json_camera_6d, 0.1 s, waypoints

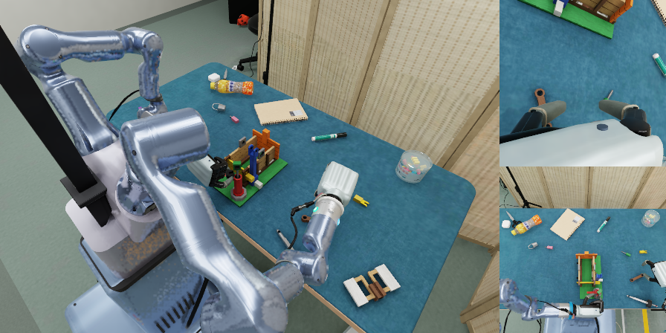R 201 47 795, -16 16 97, 47 -85 22, 38, tips -6 67 134, -4 127 142, -12 86 85, -30 85 81, -49 91 78. L -60 22 869, 82 13 56, 32 70 -64, 24, tips -8 71 134, -6 120 141, 5 86 86, 23 87 81, 41 93 79. Camera 780, 0 -68 -73
{"right": {"position": [0.201, 0.047, 0.795], "rotation": [-0.866, -0.496, -0.061, 0.473, -0.854, 0.218], "gripper": 0.038, "thumb": [-0.006, 0.067, 0.134], "index": [-0.004, 0.127, 0.142], "middle": [-0.012, 0.086, 0.085], "ring": [-0.030, 0.085, 0.081], "little": [-0.049, 0.091, 0.078]}, "left": {"position": [-0.060, 0.022, 0.869], "rotation": [0.478, -0.701, -0.529, 0.324, 0.700, -0.636], "gripper": 0.024, "thumb": [-0.008, 0.071, 0.134], "index": [-0.006, 0.120, 0.141], "middle": [0.005, 0.086, 0.086], "ring": [0.023, 0.087, 0.081], "little": [0.041, 0.093, 0.079]}}

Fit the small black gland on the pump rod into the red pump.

{"right": {"position": [0.202, 0.047, 0.795], "rotation": [-0.862, -0.503, -0.063, 0.480, -0.850, 0.217], "gripper": 0.039, "thumb": [-0.006, 0.068, 0.134], "index": [-0.004, 0.126, 0.141], "middle": [-0.012, 0.086, 0.085], "ring": [-0.030, 0.085, 0.081], "little": [-0.049, 0.091, 0.078]}, "left": {"position": [-0.059, 0.023, 0.869], "rotation": [0.486, -0.695, -0.531, 0.318, 0.706, -0.633], "gripper": 0.000, "thumb": [-0.008, 0.071, 0.134], "index": [-0.006, 0.120, 0.141], "middle": [0.005, 0.086, 0.086], "ring": [0.023, 0.087, 0.081], "little": [0.041, 0.093, 0.079]}}
